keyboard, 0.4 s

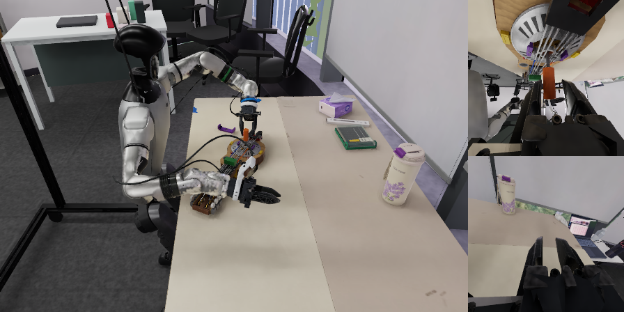R 109 601 643, 98 16 -14, -10 -25 -96, 21. L 48 657 1039, -7 70 -71, 99 -3 -12, 32. Camera 768, 0 59 81, 100 0 0

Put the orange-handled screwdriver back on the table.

L> a1 f1 s3 i1 q13 l1
